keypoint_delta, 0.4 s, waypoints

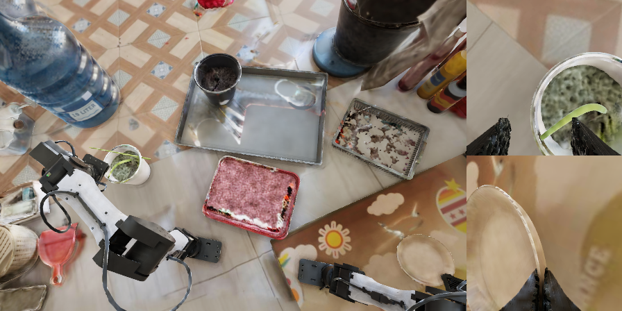R 530 804 -92, 0 80 60, 57 49 -66, 4. L -490 705 206, -32 91 27, 46 -10 88, 44. Camera 891, -8 94 34, 100 9 0

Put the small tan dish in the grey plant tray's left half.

R442483649473494502469492511 L500500500498501497502499504
